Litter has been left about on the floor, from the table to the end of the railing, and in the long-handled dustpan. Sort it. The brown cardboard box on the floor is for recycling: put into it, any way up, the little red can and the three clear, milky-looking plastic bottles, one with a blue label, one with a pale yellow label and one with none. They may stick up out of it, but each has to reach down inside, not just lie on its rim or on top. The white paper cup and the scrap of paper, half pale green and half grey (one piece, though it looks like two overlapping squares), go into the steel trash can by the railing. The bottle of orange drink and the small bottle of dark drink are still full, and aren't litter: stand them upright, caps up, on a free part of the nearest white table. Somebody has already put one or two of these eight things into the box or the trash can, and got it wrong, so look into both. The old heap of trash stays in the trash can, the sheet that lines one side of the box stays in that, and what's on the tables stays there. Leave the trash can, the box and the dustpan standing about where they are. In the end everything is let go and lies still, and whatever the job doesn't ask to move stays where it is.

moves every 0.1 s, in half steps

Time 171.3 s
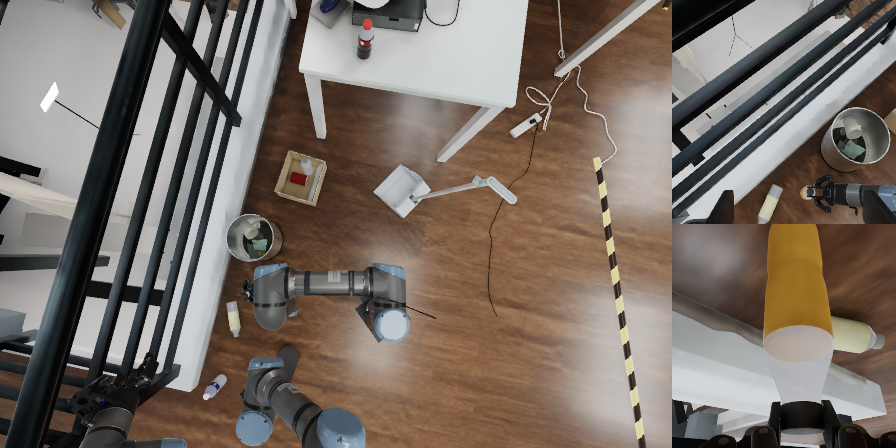C585 R379911196434565461550499413030 L364720178472587541582500558088

R517392521499506494490
R529358539500512490490
R548346565500520483490
R542378558499518484490
R555382572498522482490
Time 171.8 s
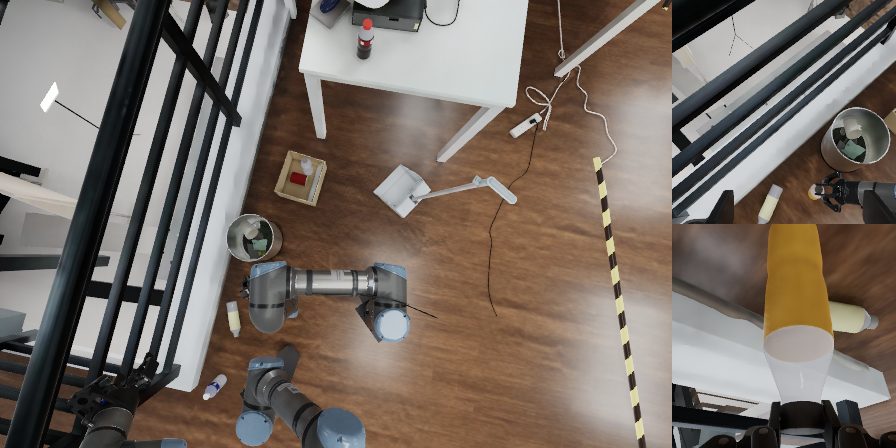C585 R384893202436568465544496411030 L364720178472587541582500558088

R566386584498526479490
R577380600498532474490
R562404582499526480490
R569400590499530480490
R573396595499532480490
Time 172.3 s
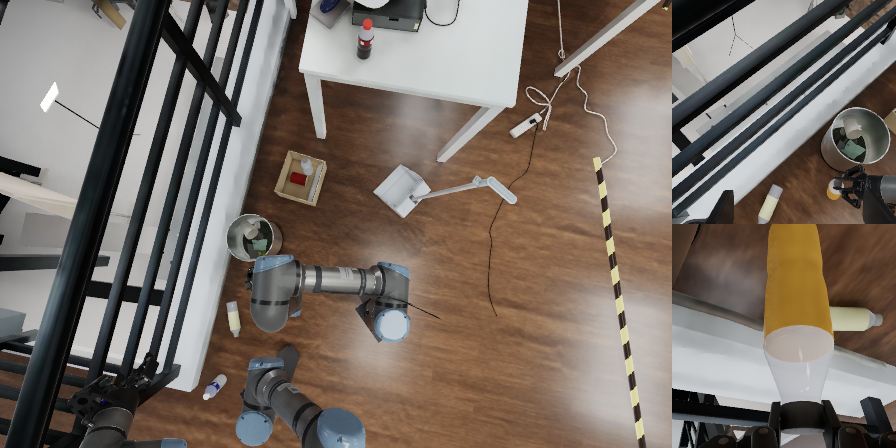C585 R394878215440575473531491405030 L364720178472587541582500558088

R582384606499536477490
R566406584500528483490
R571402591501530481490
R573398595501534481490
R582386606502538480490
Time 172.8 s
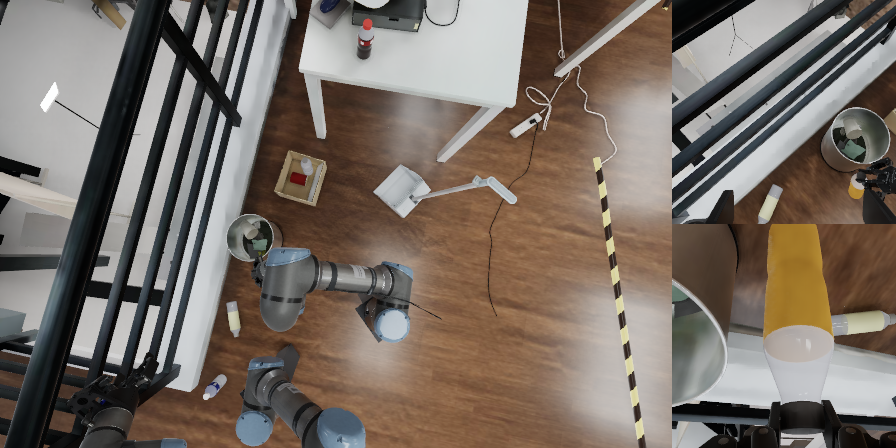C585 R404863229445582483513489402030 L364720178472587541582500558088

R566408584501530484490
R571402591501534484490
R575398596501534484490
R582386606503540482490
R567408586502532487490
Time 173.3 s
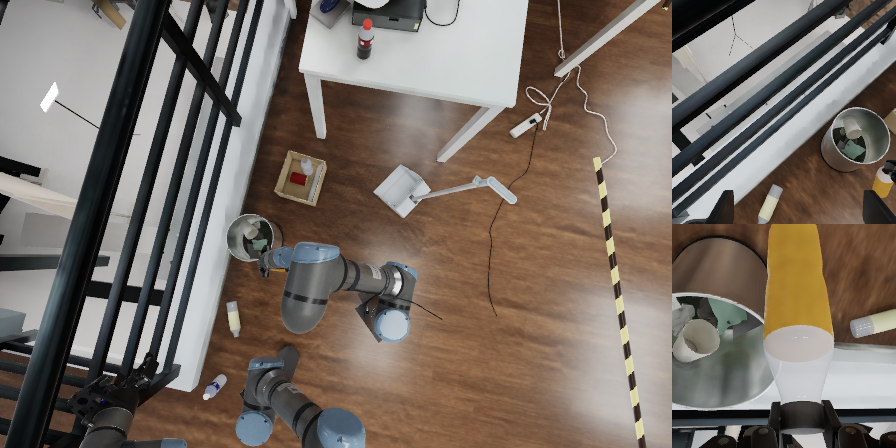C585 R415848243450587493494489401030 L364720178472587541582500558088

R572402589504534488490
R576398594504536488490
R583388604505540486490
R567410586505532489490
R572404589505536489490
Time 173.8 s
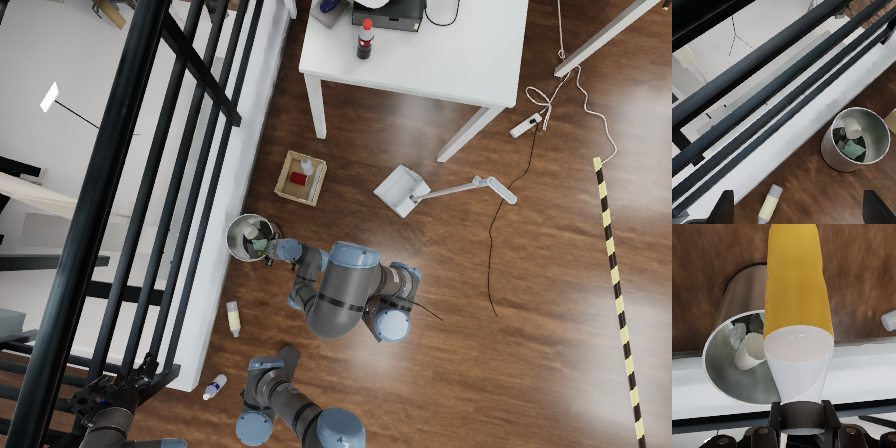C585 R426834257456590504475492403030 L364720178472587541582500558088

R576398594507538490490
R585386605507542490490
R568408584506534492490
R574402590507536493490
R573396595509536494490
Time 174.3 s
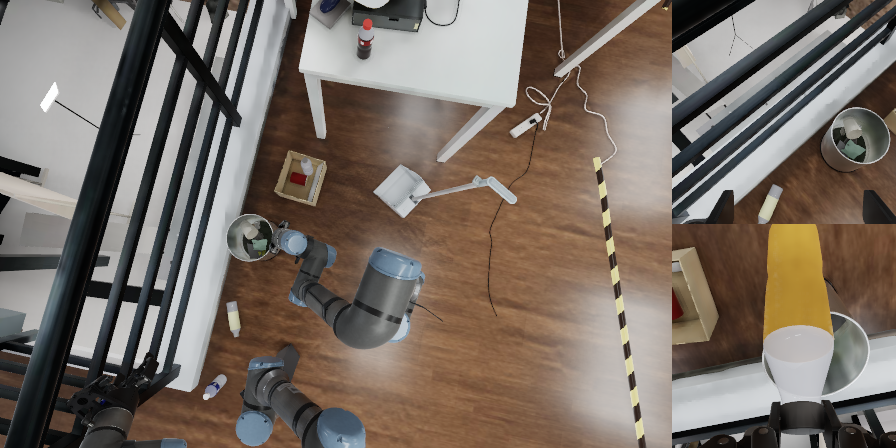C585 R437820270463592514457497410030 L364720178472587541582500558088

R581386608509540494490
R564408586508532496490
R571402591509536497490
R573396595509538497490
R582384606512542496490
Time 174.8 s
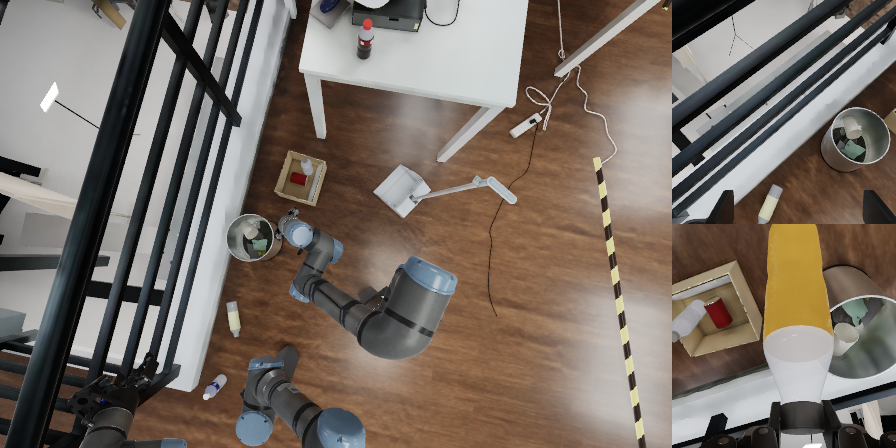C585 R447805284469592525441502419030 L364720178472587541582500558088

R566406584511534498490
R571400591511536498490
R575396596512536501490
R582384606514540500490
R567406586512532501490
